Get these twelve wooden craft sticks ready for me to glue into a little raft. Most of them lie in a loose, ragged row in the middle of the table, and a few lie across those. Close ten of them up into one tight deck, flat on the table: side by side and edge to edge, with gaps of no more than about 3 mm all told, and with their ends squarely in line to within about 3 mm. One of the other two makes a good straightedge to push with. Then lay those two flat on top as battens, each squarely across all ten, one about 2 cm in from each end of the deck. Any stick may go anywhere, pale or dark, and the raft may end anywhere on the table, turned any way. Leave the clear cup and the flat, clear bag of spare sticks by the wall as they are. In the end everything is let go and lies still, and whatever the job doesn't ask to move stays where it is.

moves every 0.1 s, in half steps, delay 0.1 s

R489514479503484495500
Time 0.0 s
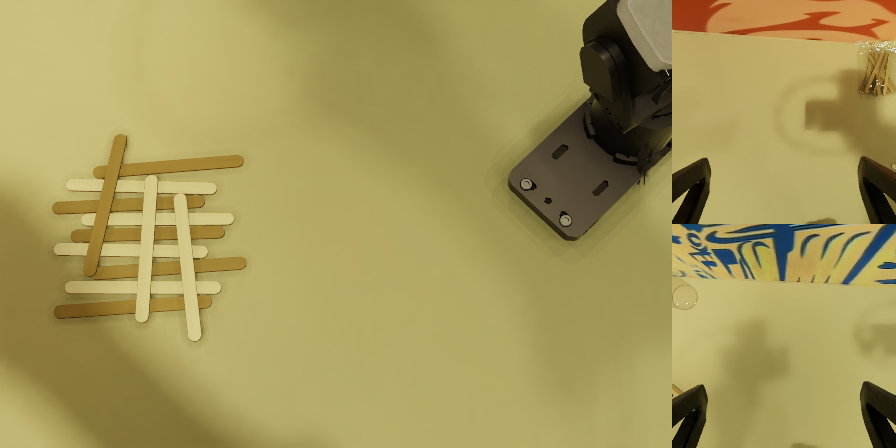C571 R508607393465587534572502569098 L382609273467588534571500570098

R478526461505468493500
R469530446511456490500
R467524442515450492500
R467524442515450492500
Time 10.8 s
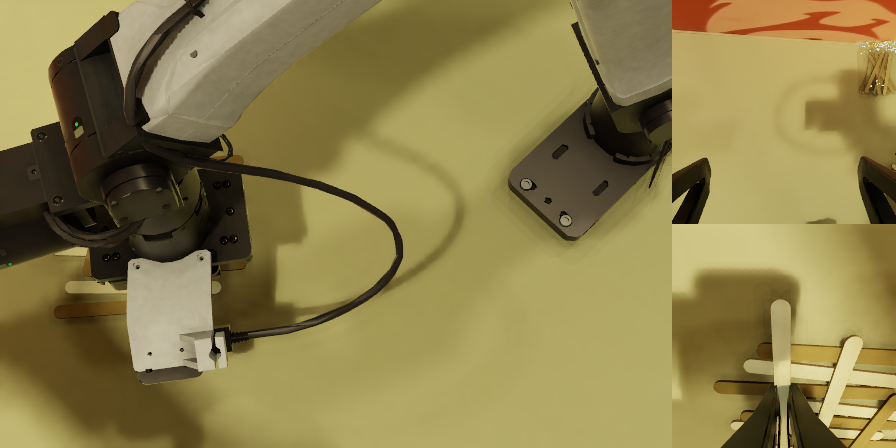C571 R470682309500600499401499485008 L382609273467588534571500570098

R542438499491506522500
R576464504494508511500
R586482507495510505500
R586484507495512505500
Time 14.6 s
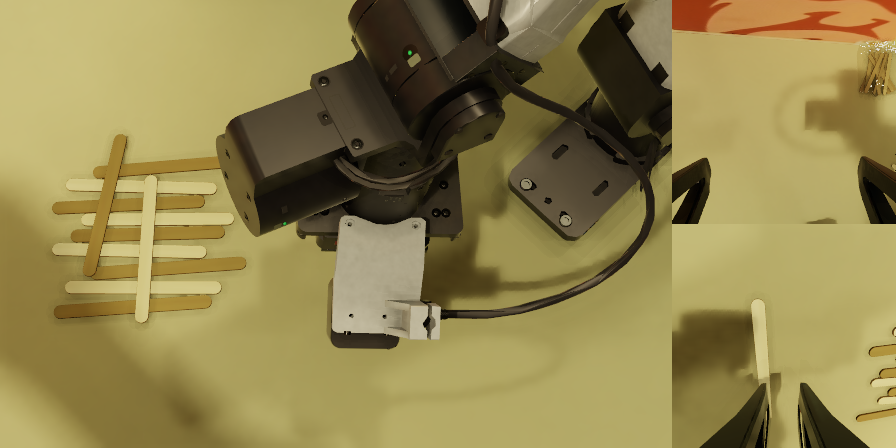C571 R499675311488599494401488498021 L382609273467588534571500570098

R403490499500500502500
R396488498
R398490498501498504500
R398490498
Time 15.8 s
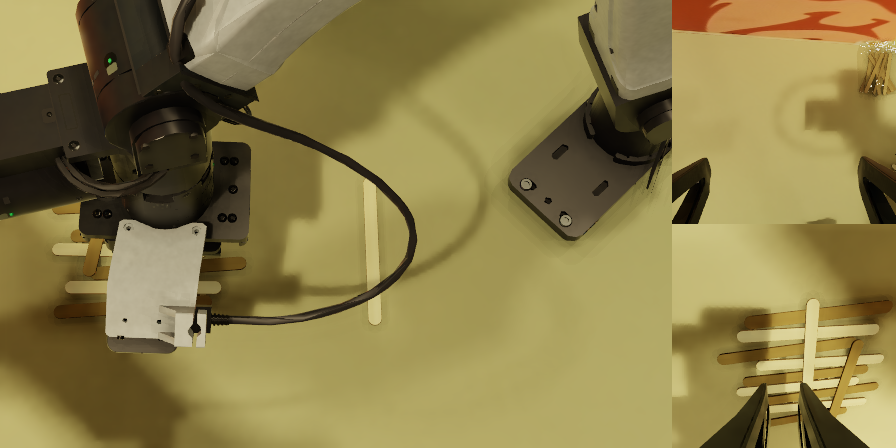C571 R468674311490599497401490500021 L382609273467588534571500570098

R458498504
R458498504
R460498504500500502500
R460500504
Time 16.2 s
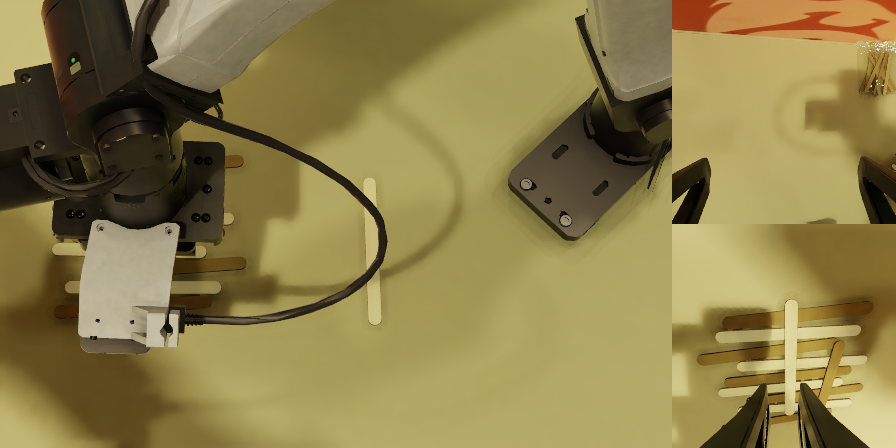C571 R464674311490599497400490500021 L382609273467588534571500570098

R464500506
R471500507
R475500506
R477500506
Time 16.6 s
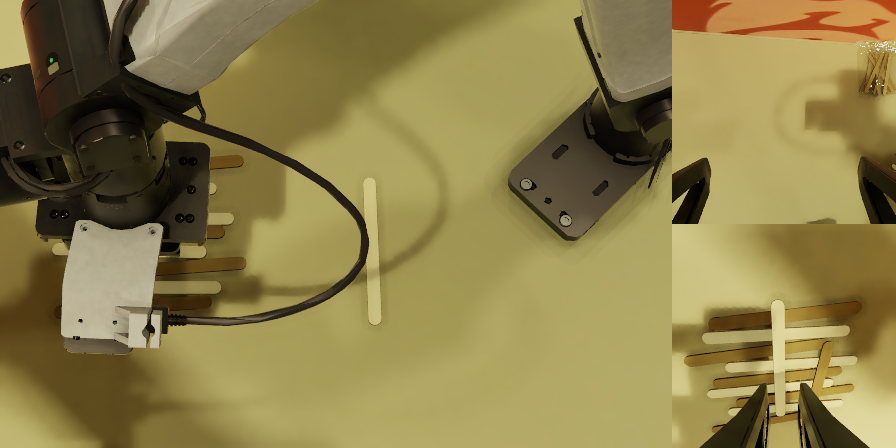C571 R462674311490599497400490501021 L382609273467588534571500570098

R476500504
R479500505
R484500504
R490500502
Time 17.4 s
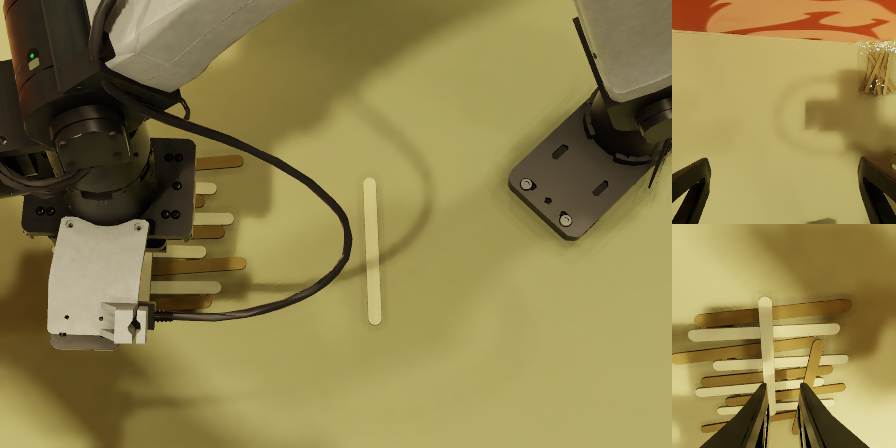C571 R460674312490599497400490500021 L382609273467588534571500570098

hold
R502514502501502496500
R505526505503502491500
R507534505502502490500
R507530507502502490500
R505516505501502494500
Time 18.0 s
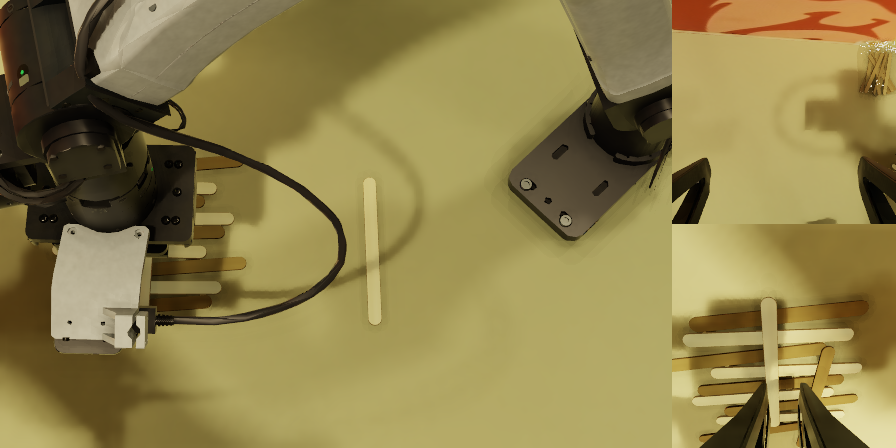C571 R460678312494600498400494500021 L382609273467588534571500570098

R505512503
R504512501501502496500
R508516501503502493500
R508518501501502494500
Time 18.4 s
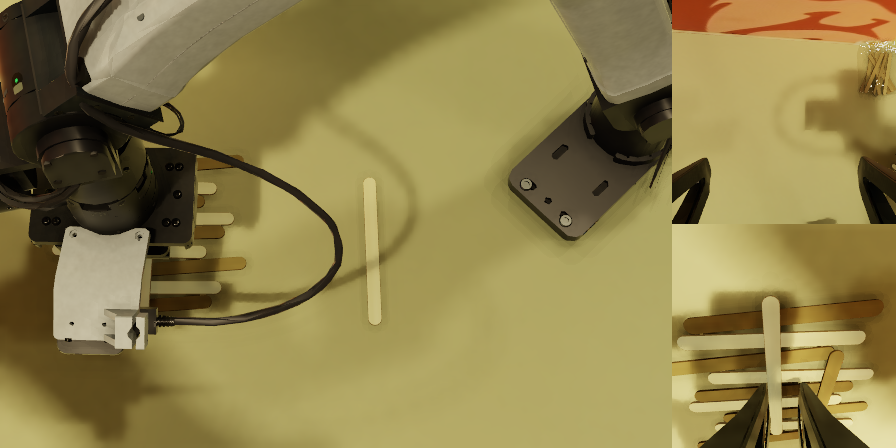C571 R461680313497600499400497501021 L382609273467588534571500570098

R506514501501502496500
R508512501501500496500
R506510501
R506508501
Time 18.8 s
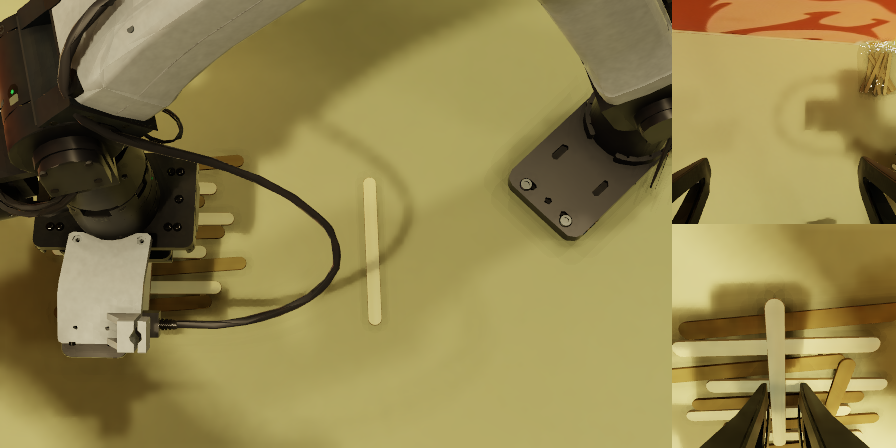C571 R461682313499600499400499501021 L382609273467588534571500570098

R506504499
R506502499
R506504499
R506504499
R506504499
R506502499
R506504499
R504502499
R504502499
R504504501
R504502499
R504502501500502498486
R504502501500502498486
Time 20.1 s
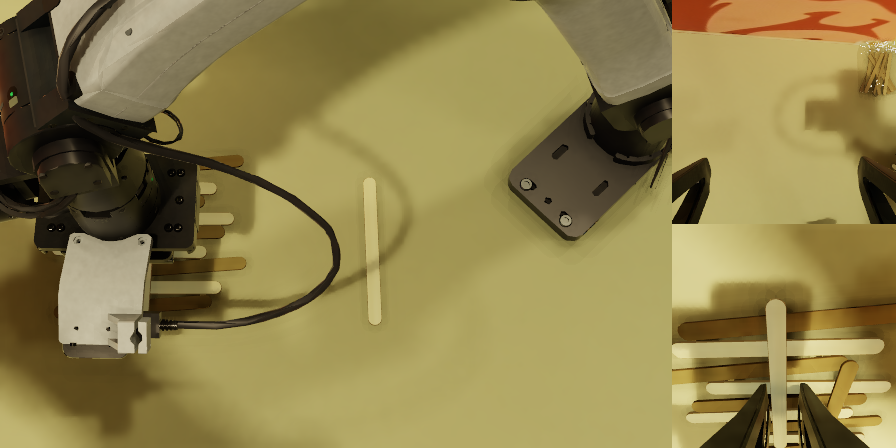C571 R461683313499600499400499501017 L382609273467588534571500570098

R502502500500502498495
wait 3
R492466499498500510500
R481430497495500523500
R511430492493498523500
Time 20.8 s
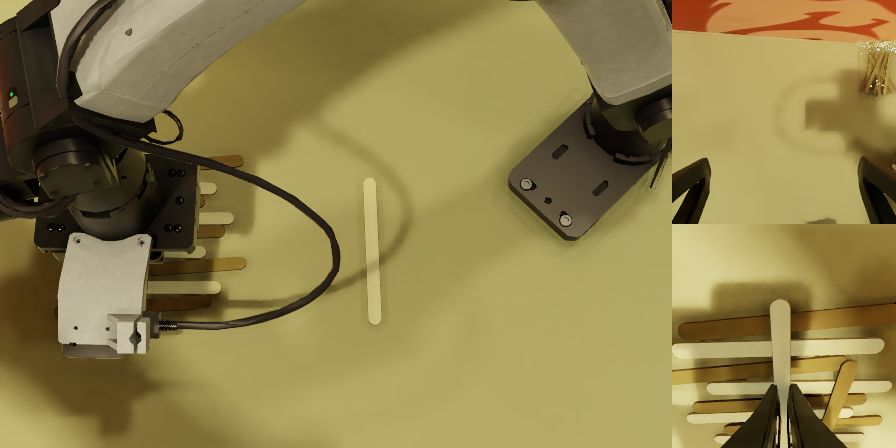C571 R461682313499600499400499501008 L382609273467588534571500570098

R545434491493496521500
R544458495496498513500
R553474490497496509500
R563480488498496510500
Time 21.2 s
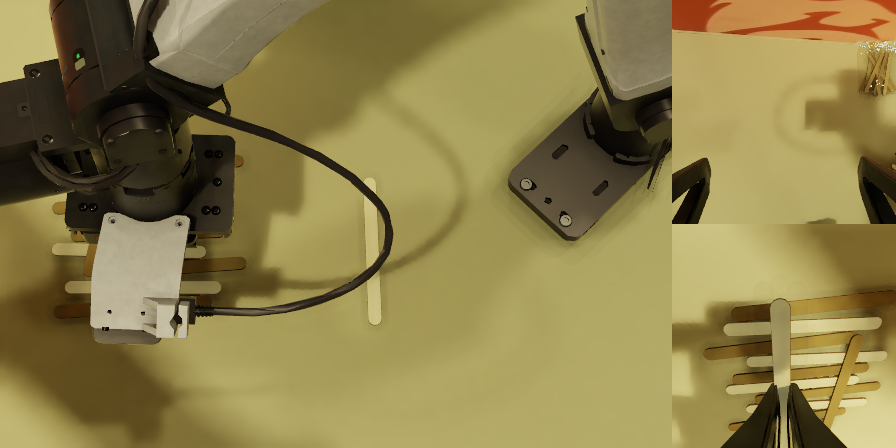C571 R467676313493600498400493501008 L382609273467588534571500570098

R549476490498496510500
R545470489496496513500
R547476491496496511500
R551480490495496509500
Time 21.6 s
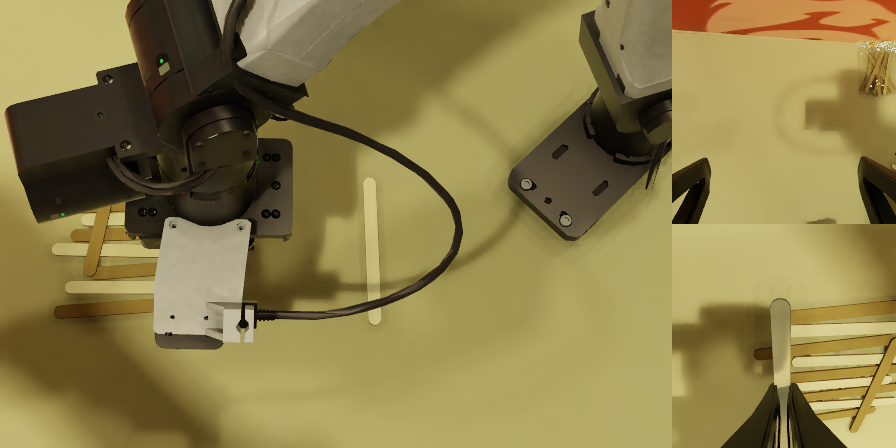C571 R475675312492600497400492499008 L382609273467588534571500570098

R529494493499498504500
R514508496500500498500
R510518498501500496500
R510524498503498493500
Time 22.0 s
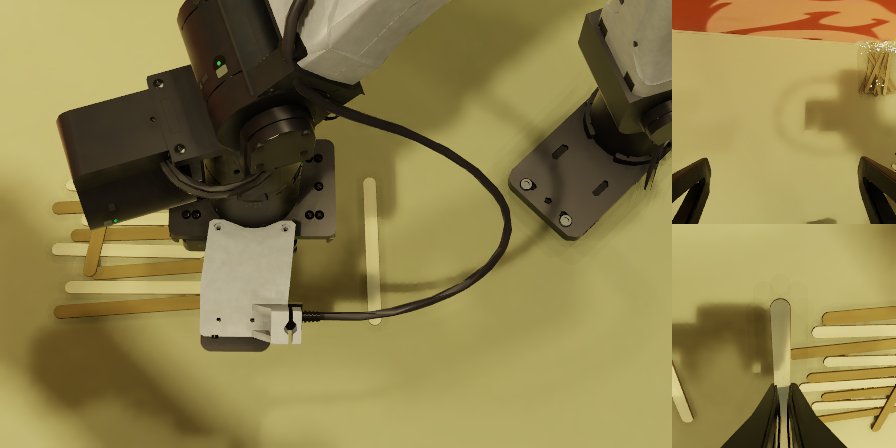C571 R482675312493600497400493498008 L382609273467588534571500570098

R508516499
R506512497501498496500
R506512497
R506514497501498496500
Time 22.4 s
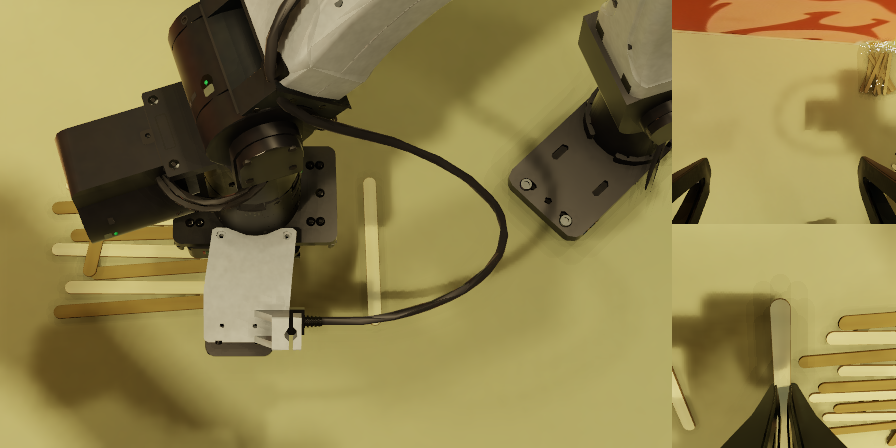C571 R483679312497600499400497498008 L382609273467588534571500570098

R506512499
R506510499501498496500
R506510497
R504506497
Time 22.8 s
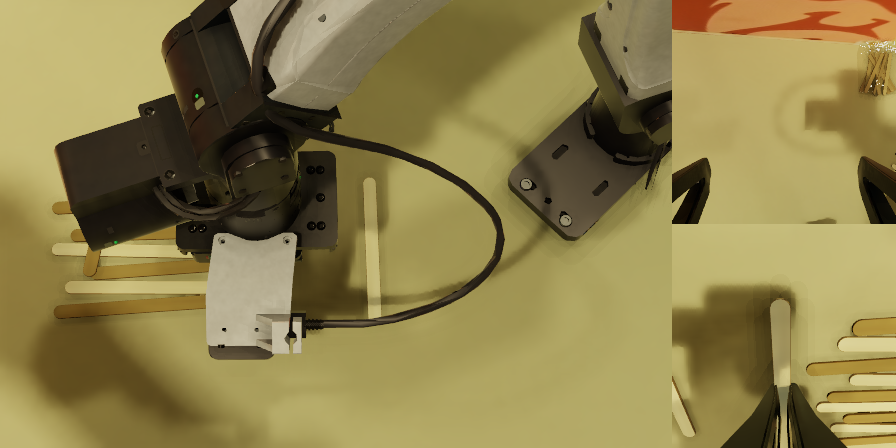C571 R484681312500600500400500498008 L382609273467588534571500570098

hold
hold
hold
hold
hold
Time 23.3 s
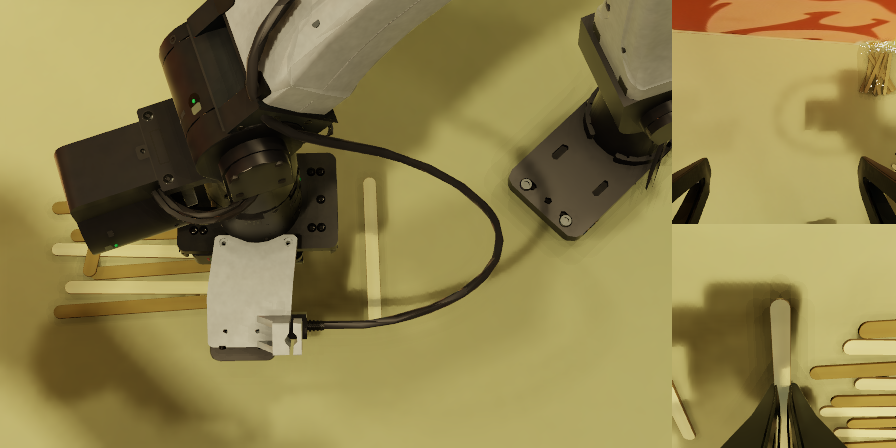C571 R484682312501600500400501498008 L382609273467588534571500570098

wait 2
R498496498
R498496498
R498496498
R500496500
R500496500
R498492500500500502513
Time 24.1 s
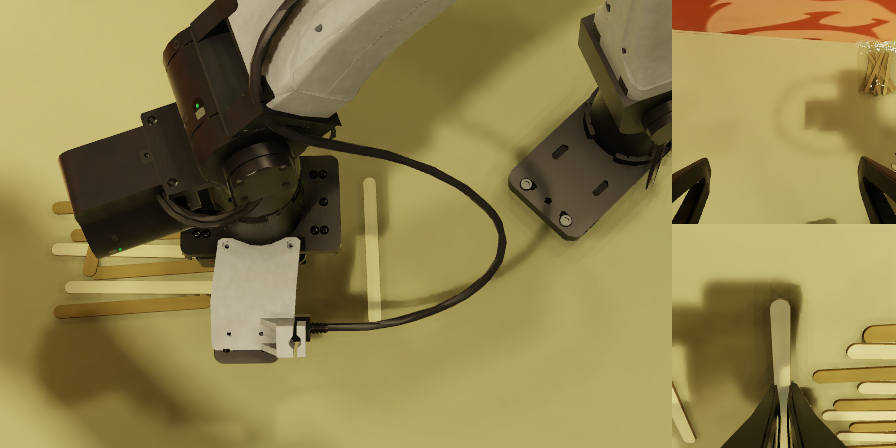C571 R485682312501600500400501498008 L382609273467588534571500570098

R496490499498500502513
R485458494494500515508
R476428492490500528500
R452438503492504524500
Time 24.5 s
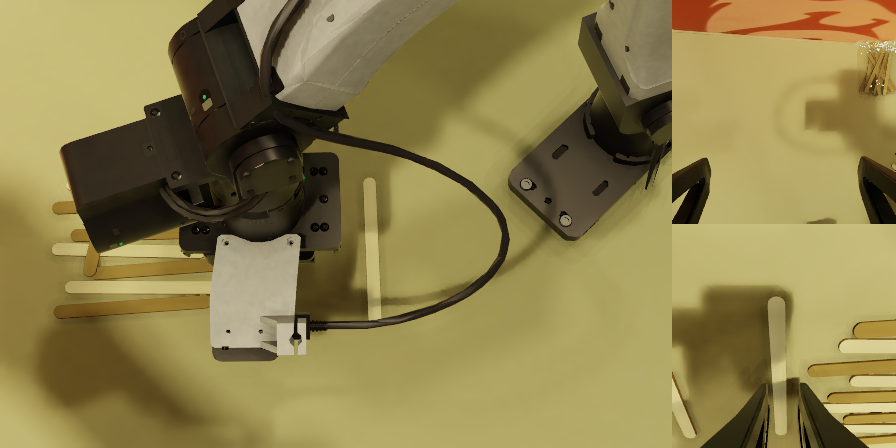C571 R484679312496600498400496498021 L382609273467588534571500570098

R434468516496510511500
R419496525500512500500
R410502532501514496500
R410502532501512496500
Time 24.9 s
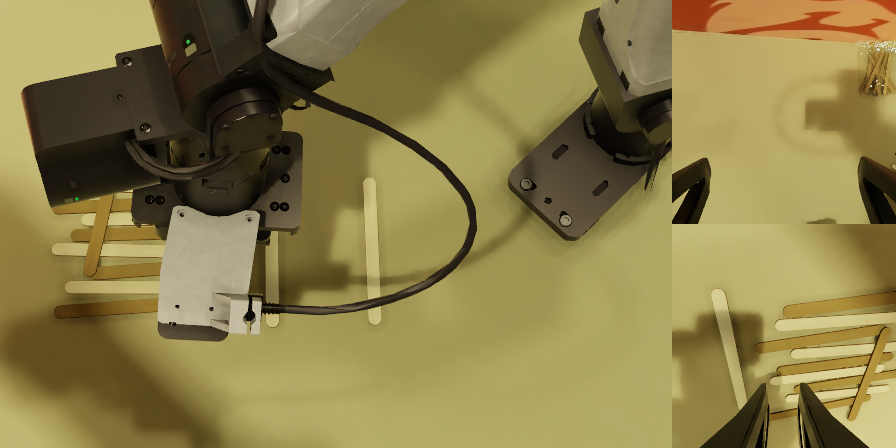C571 R474673313488599496401488503021 L382609273467588534571500570098

R414502530502512498500
R437502522502508498500
R447502520502506498500
R450502520502506498500
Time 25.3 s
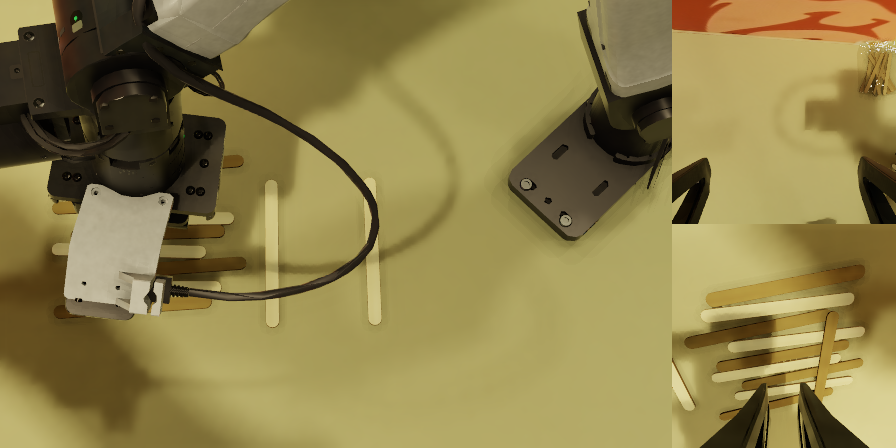C571 R463673316489599497401489509021 L382609273467588534571500570098

R449502522500508498500
R455504521500506498500
R462504518
R468506515502504498500
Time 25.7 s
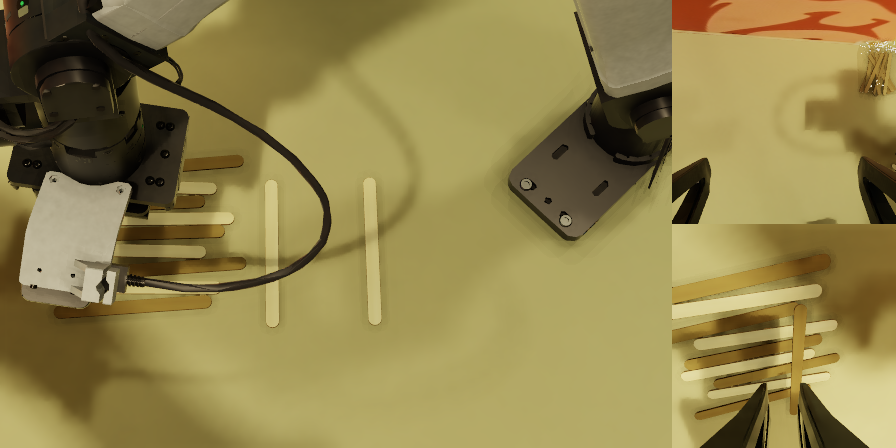C571 R457673318489599498401489512021 L382609273467588534571500570098

R470506515
R470506517502504498500
R471506519
R470504517500506498500
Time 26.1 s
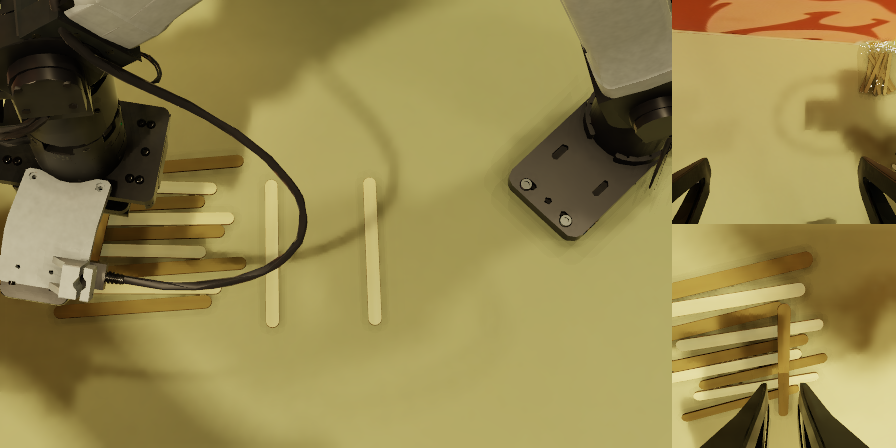C571 R454673319489599498401490513021 L382609273467588534571500570098

R478504514
R482506513
R486506512
R488506512
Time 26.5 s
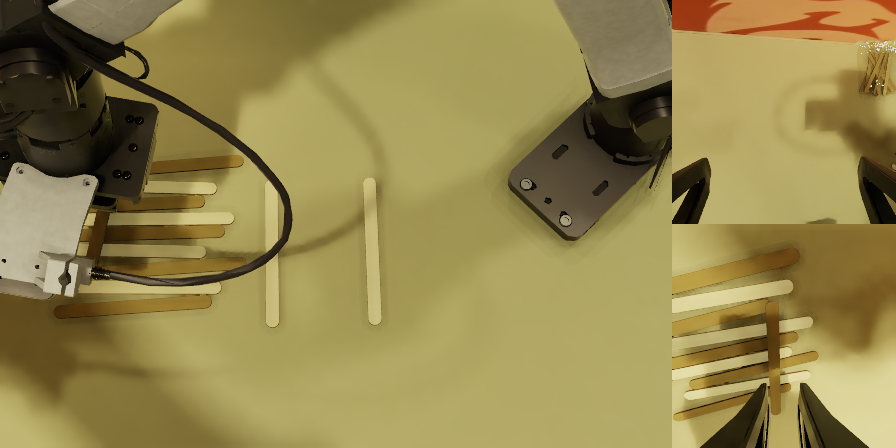C571 R452673319489599498402490514021 L382609273467588534571500570098

R487506510
R487506510
R489506510
R493502505
R496500503
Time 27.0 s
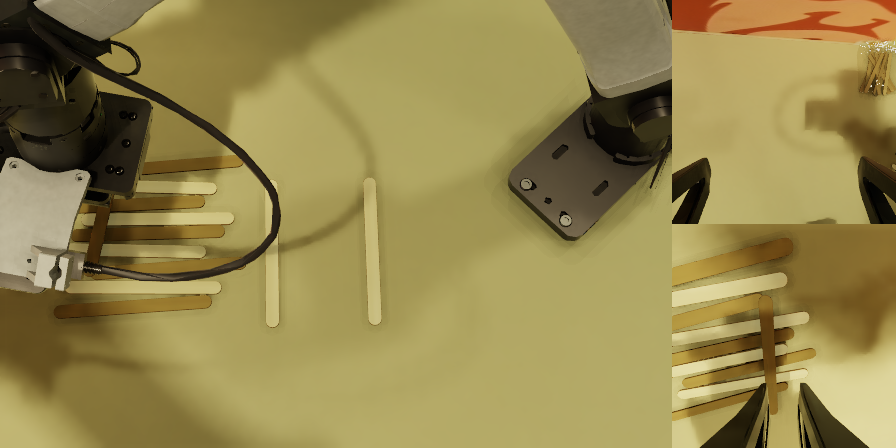C571 R451674321491600498402491516021 L382609273467588534571500570098

hold
hold
hold
R504516499501498496500
R508528501501498492500
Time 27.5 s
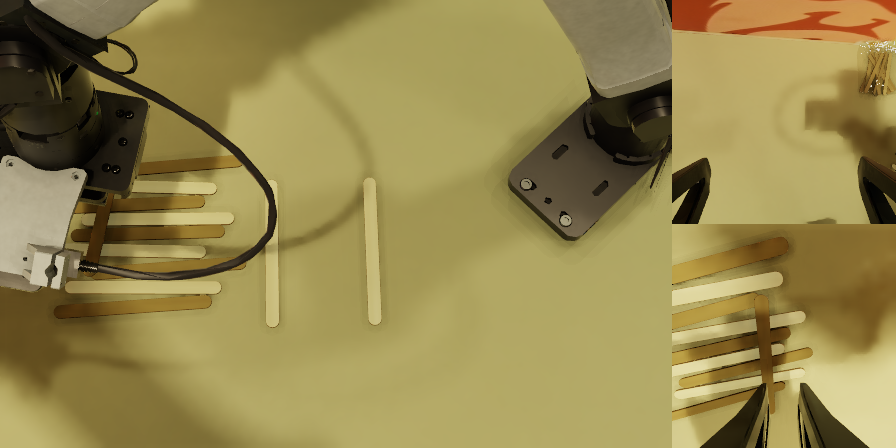C571 R451674321491600498402491516021 L382609273467588534571500570098

R510534500502498490500
R510530500503498491500
R508518501
R508516501501498496500
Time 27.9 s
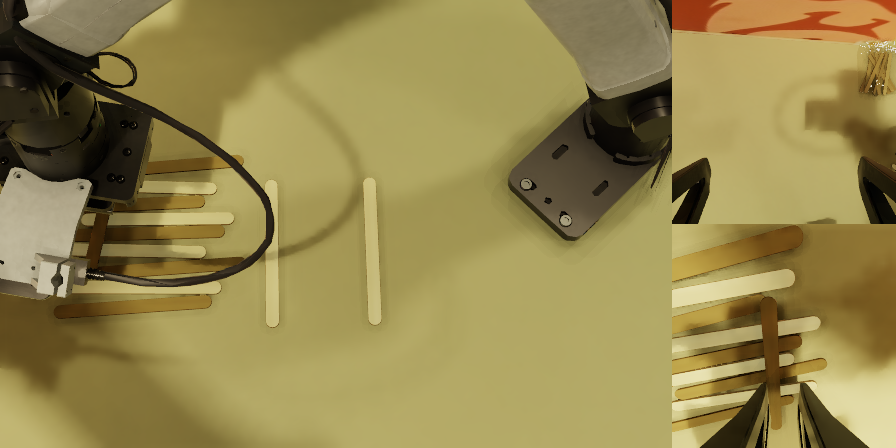C571 R452679321495600499401495516021 L382609273467588534571500570098

R510518500501498494500
R510524500501498492500
R510520500501498494500
R508516499499498496500
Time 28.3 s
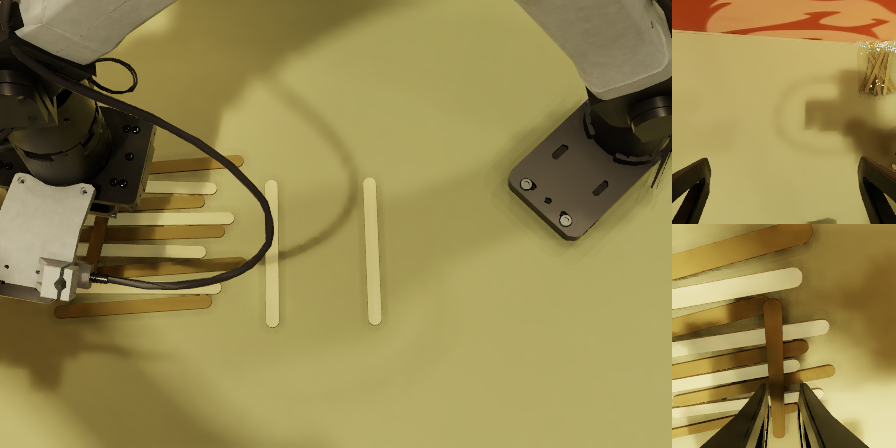C571 R453681321498600499401498516021 L382609273467588534571500570098

R508514499499498496500
R508512501
R508512501
R506508501
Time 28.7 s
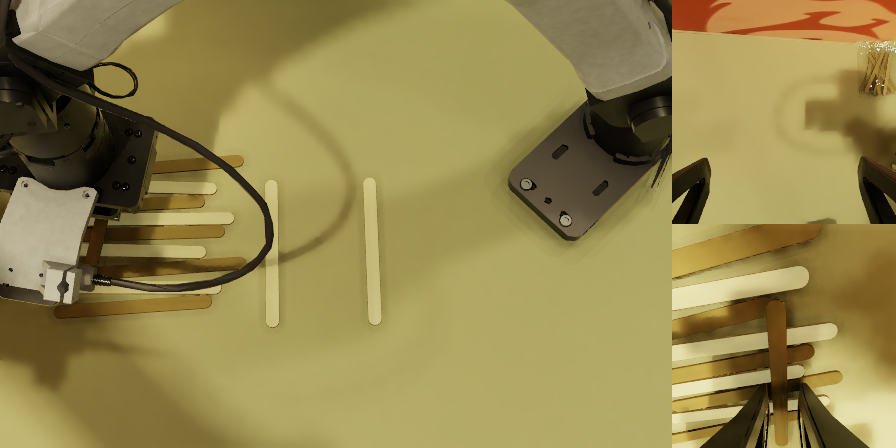C571 R453682321499600500401499516021 L382609273467588534571500570098

R506506501
R506506501
R506506501
R506506501
R506506501
R506506501
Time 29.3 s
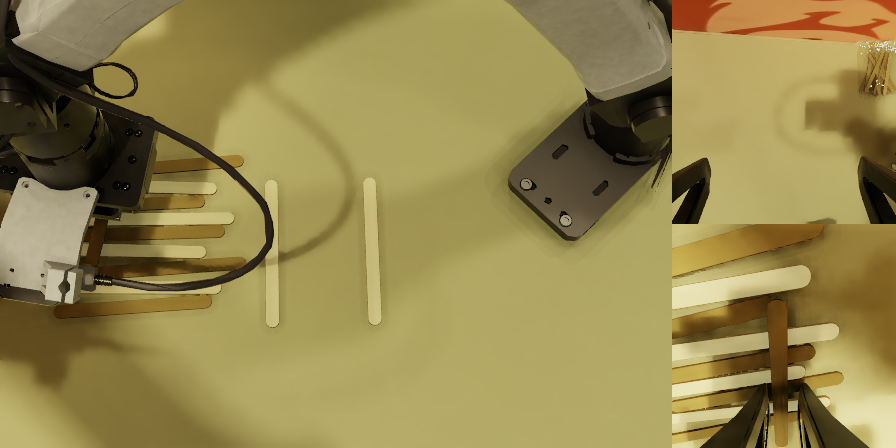C571 R453682321499600500401499515021 L382609273467588534571500570098

R506506501
R506506499
R506504499
R504504499
R504502499
R504502499
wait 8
R502502500500500500486
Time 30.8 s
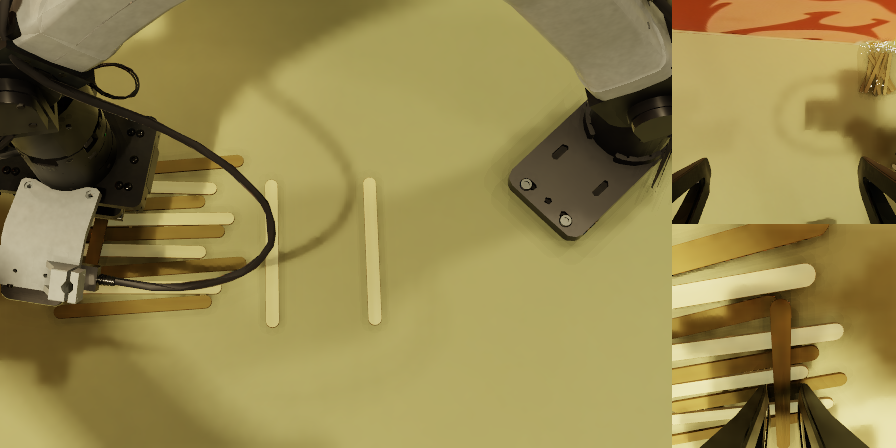C571 R454683321500600500401500515021 L382609273467588534571500570098

R502502500500500500486
R502502500500500498495
hold
hold
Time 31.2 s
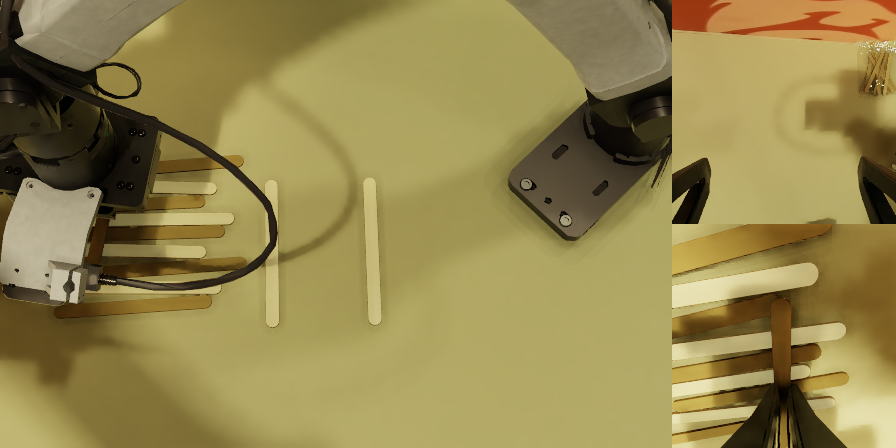C571 R454683321500600500401500515008 L382609273467588534571500570098

hold
R490466498500500510500
R481428497497500521500
R484430502497516521500
R485432508495532521500
R490446514494546515500
R493460519494554513500
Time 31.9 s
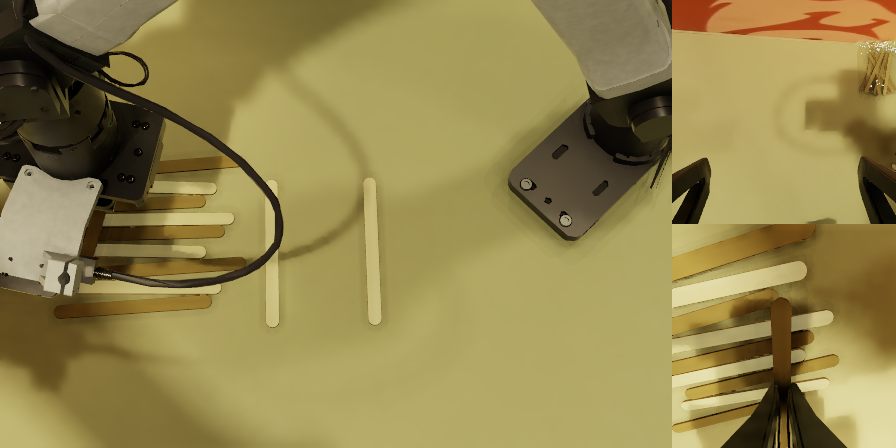C571 R454679322496600499402497522008 L382609273467588534571500570098

R491462520494558513500
R489458518494558513500
R486454516494558515500
R487454518494560515500
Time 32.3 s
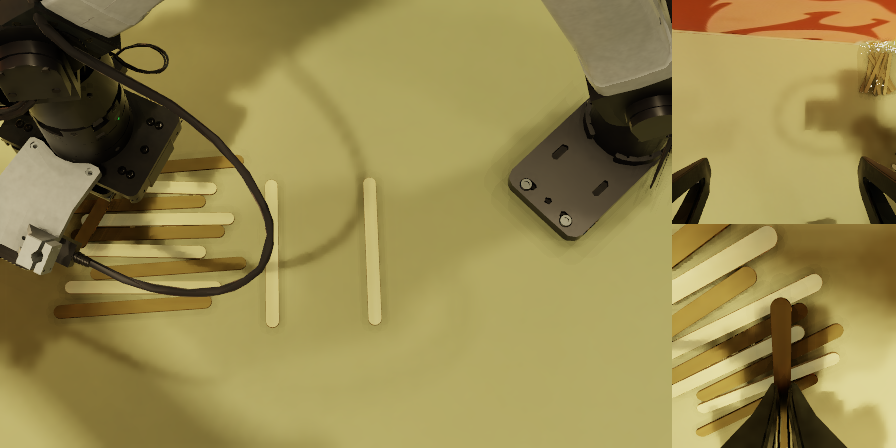C571 R456679325497600499411498546008 L382609273467588534571500570098

R489456518494560515500
R487456518494560515500
R487456518494560515500
R487456518494560515500
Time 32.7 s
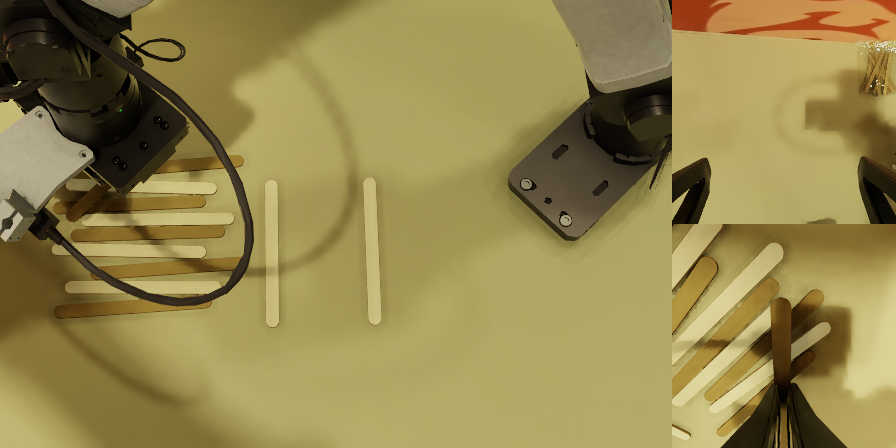C571 R457679327497600500427498569008 L382609273467588534571500570098

R487456518495560517500
R487456518495560517500
R487456518494558515500
R487458518494558515500
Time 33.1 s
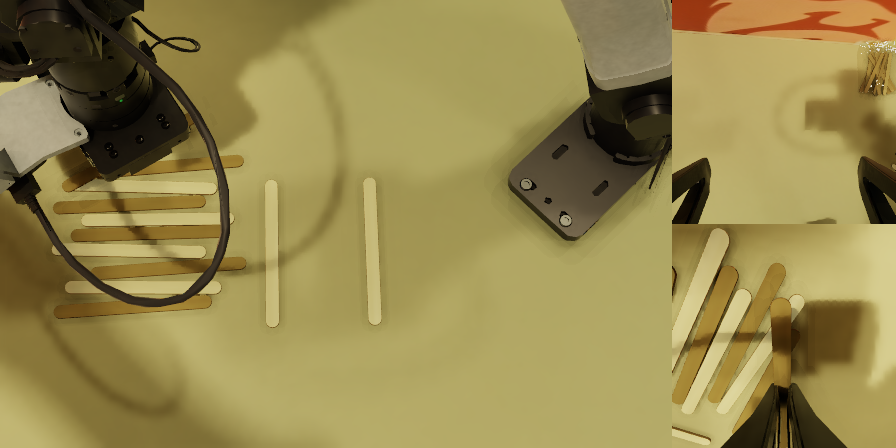C571 R459678330497600500449498586008 L382609273467588534571500570098

R487458520494560515500
R489458518494560515500
R487458518494560515500
R487458518494560515500
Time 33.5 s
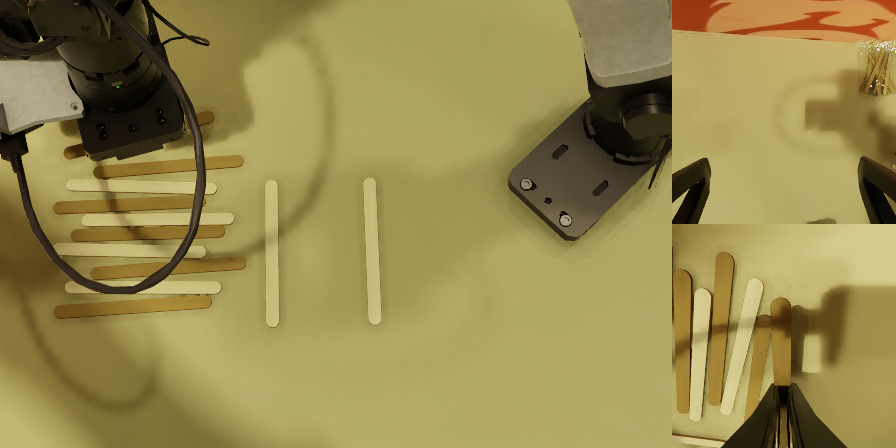C571 R460678333497600500475499597008 L382609273467588534571500570098

R488474512498544510500
R489486506499528506500
R488494502499514504500
R490502500498508502500
